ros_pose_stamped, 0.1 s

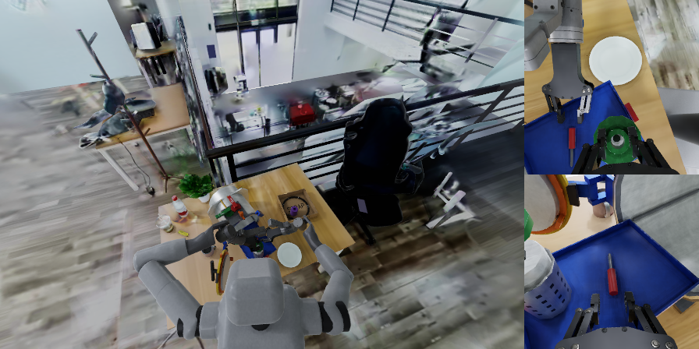R 435 -4 122, -7 88 -46, 100 8 0, 30. L 345 12 232, 10 -58 -81, -98 -17 1, 28. Camera -65 -12 1292, 65 0 -76, -2 -100 -1
right_pose: {position: {x: 0.4345, y: -0.0038, z: 0.1222}, orientation: {x: -0.580, y: -0.627, z: -0.353, w: 0.381}}
right_gripper: {position: 0.0302}
left_pose: {position: {x: 0.3448, y: 0.0124, z: 0.2320}, orientation: {x: 0.730, y: -0.611, z: 0.233, w: 0.200}}
left_gripper: {position: 0.0275}

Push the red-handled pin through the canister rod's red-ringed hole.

right_pose: {position: {x: 0.4356, y: -0.0039, z: 0.1219}, orientation: {x: -0.581, y: -0.628, z: -0.353, w: 0.379}}
right_gripper: {position: 0.0298}
left_pose: {position: {x: 0.3449, y: 0.0126, z: 0.2319}, orientation: {x: 0.730, y: -0.611, z: 0.233, w: 0.200}}
left_gripper: {position: 0.0000}
